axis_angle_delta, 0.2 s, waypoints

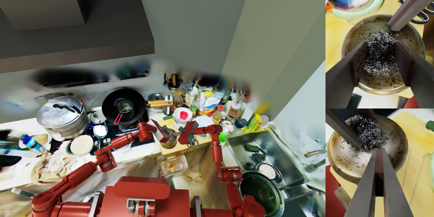R 539 -122 118, 30 64 -70, 90 -43 0, 0. L 535 -72 122, 34 -48 -81, -82 -57 0, 31. Camera -90 -61 1135, 65 2 -76, 4 -100 0

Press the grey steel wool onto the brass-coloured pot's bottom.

right position: 0.0 0.0 0.0; rotation: -0.24 0.97 -0.01 0.4
left position: 0.0 0.0 -0.3; rotation: 0.82 0.13 0.56 0.2; gripper: 2.0
